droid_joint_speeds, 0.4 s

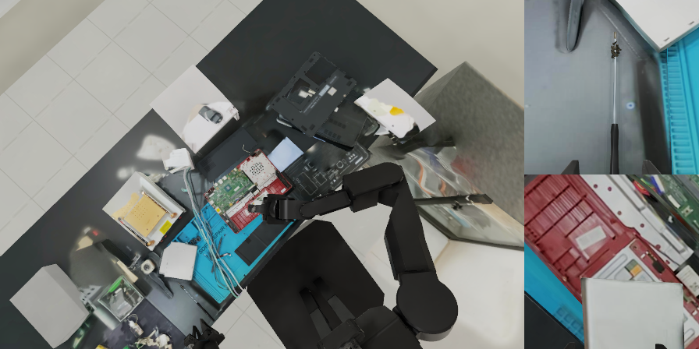R joints -53 31 83 -104 -57 -20 60, 407 -34 99, 27 34 -90, 80 -60 1, 35. L joints -49 -57 0 136 52 46 -22, 215 378 122, 70 12 -71, 18 -98 0, 30. Camera 404 -21 1194, 10 -7 -99, -58 -81 0

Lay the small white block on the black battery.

[0.15, -0.10, 0.05, -0.20, 0.22, -0.11, 0.12, 1.00, 0.00, 0.00, 0.00, 0.00, 0.00, 0.00, 0.00, 0.70]
